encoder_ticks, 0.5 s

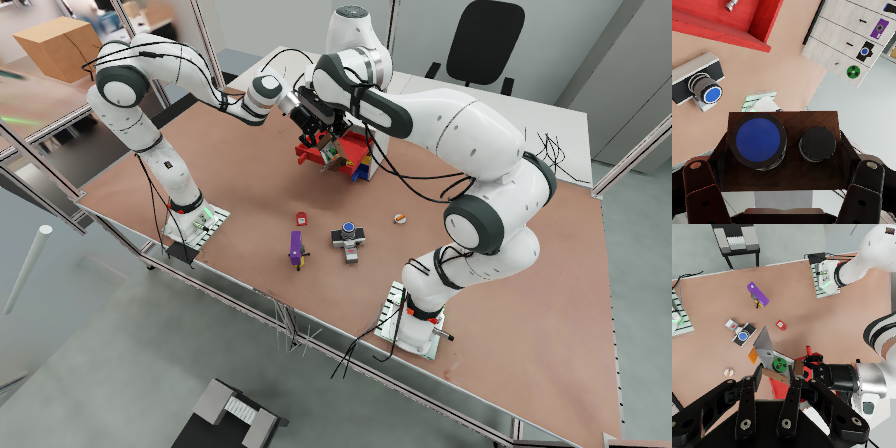R joints 46 -19 16 -107 7 102 -103, 212 -60 512, 8 21 -97, 29 93 23, 46. L joints -23 -9 -21 -131 -77 133 -13, 328 1 369, -13 -83 -54, 40 -54 74, 73. Camera -466 -403 1069, 53 25 -81, 43 -90 0
2568,1833,2225,830,2126,3210,881,46,1784,1949,1806,562,1169,3566,1896,73

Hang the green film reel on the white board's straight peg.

2561,2033,2297,994,1959,3133,1086,55,1789,1954,1799,588,1302,3541,1618,33
